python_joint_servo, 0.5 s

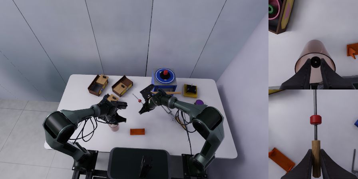R joints 42 106 -66 0 36 -2, 303 -34 119, 23 23 -95, 69 -73 0, 14. L joints -34 89 -42 4 45 -35, 202 165 92, 5 -1 -100, -9 -100 1, 19. Camera -146 17 981, 56 3 -83, 5 -100 0
right.servo_j([0.734, 1.844, -1.150, 0.003, 0.622, -0.037])
right.gripper.move(0.014)
left.servo_j([-0.600, 1.545, -0.727, 0.077, 0.777, -0.606])
left.gripper.move(0.019)

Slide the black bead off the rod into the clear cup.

right.gripper.move(0.000)
left.servo_j([-0.593, 1.576, -0.708, 0.084, 0.733, -0.614])
left.gripper.move(0.034)
